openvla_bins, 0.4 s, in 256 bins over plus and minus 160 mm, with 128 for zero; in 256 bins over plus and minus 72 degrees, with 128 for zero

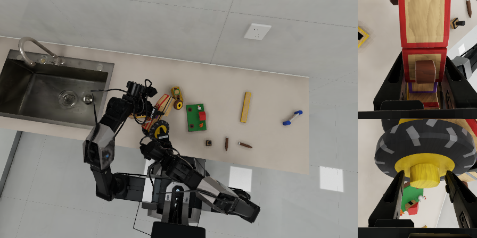R -79 71 761, -22 -53 82, -6 -83 -55, 49. L -95 -31 776, 64 12 76, 68 37 -64, 31. Camera 950, -1 -19 -98

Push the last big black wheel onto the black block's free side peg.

168 151 114 100 135 133 123 116 140 136 137 122 139 0
